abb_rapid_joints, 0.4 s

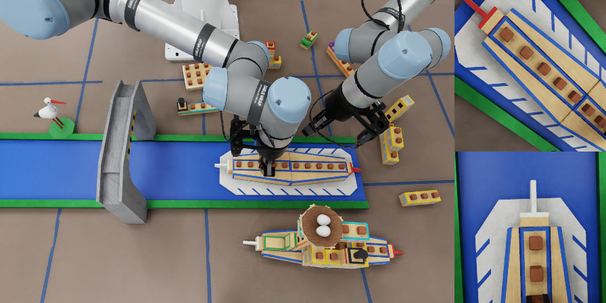R joints 32 -11 41 -80 112 161, 549 144 63, -2 1 -100, -100 8 2, 14. L joints -49 -110 -100 -108 -134 -97, 482 271 124, -7 -26 -96, 60 -78 16, 29. Camera 845 -9 791, -42 7 -91, 8 100 5
T_ROB_R: MoveAbsJ [32.4,-11.1,40.6,-79.9,112.4,160.6], vmax, fine, tool0;
T_ROB_R: g_MoveTo 13.5;
T_ROB_L: MoveAbsJ [-48.7,-110.0,-99.9,-108.3,-133.9,-97.5], vmax, fine, tool0;
T_ROB_L: g_MoveTo 29.5;

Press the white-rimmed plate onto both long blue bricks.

T_ROB_R: MoveAbsJ [32.4,-11.0,40.3,-79.8,112.5,160.6], vmax, fine, tool0;
T_ROB_R: g_MoveTo 29.9;
T_ROB_L: g_MoveTo 51.7;
